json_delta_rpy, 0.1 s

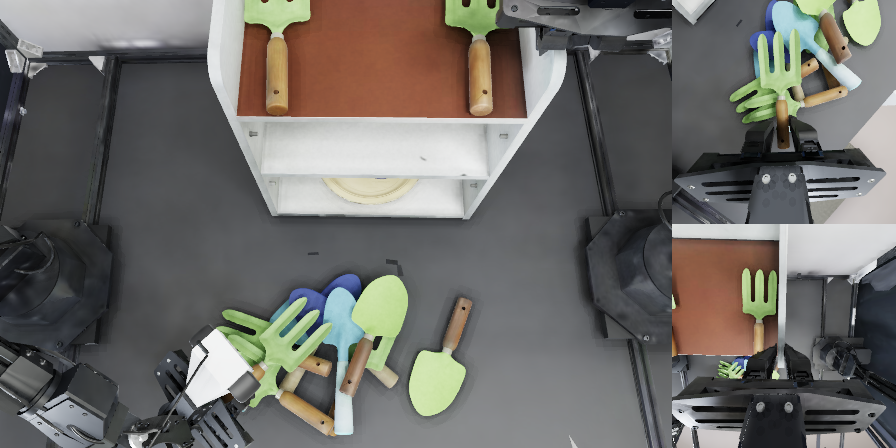R 142 -192 395, 34 -2 -94, -4 -100 0, 11. L -154 150 57, 28 -37 -89, -73 -68 6, 20. Camera -160 3 791, 31 2 -95, -1 -100 -2

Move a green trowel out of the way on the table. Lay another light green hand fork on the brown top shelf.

{"right": {"grip": 0.00}, "left": {"position": {"x": -0.2, "y": -0.3, "z": 5.8}, "grip": 0.00}}
